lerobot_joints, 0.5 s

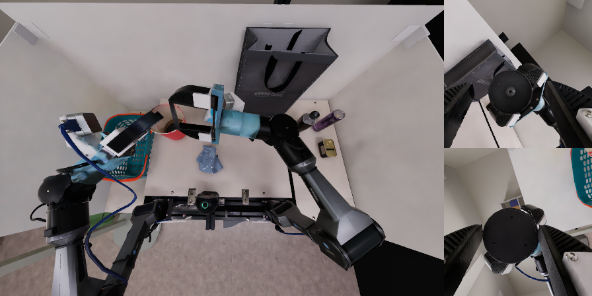R joints 27 85 -79 92 52 17, 275 82 418, 17 99 2, -33 7 -94, 73. L joints 14 51 -52 -95 62 35, 258 132 431, 66 -74 12, -52 -33 79, 93. Camera 110 -25 690, 28 0 -96, 1 -100 0
{"right_j1.pos": 27.4, "right_j2.pos": 85.3, "right_j3.pos": -78.8, "right_j4.pos": 92.4, "right_j5.pos": 51.9, "right_j6.pos": 17.0, "right_grip.pos": 78, "left_j1.pos": 14.4, "left_j2.pos": 50.6, "left_j3.pos": -51.8, "left_j4.pos": -94.9, "left_j5.pos": 62.1, "left_j6.pos": 34.7, "left_grip.pos": 99}

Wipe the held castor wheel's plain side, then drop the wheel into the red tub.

{"right_j1.pos": 27.0, "right_j2.pos": 85.3, "right_j3.pos": -78.6, "right_j4.pos": 92.7, "right_j5.pos": 52.8, "right_j6.pos": 16.0, "right_grip.pos": 59, "left_j1.pos": 4.3, "left_j2.pos": 50.5, "left_j3.pos": -50.7, "left_j4.pos": -95.2, "left_j5.pos": 52.0, "left_j6.pos": 36.9, "left_grip.pos": 100}
